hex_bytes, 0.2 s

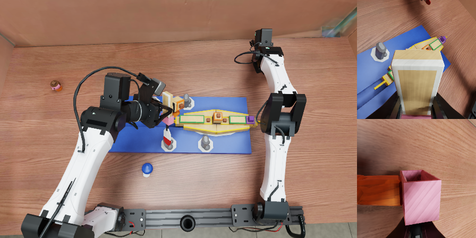R 392 861 582, 53 76 37, 78 -61 14, 9. L -41 655 282, 71 62 34, 66 -42 -62, 31. Camera 909, 0 93 36, 100 0 0

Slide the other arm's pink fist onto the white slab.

81182A6E47C98BF78BFFF76B8187F08BE7397D3D11
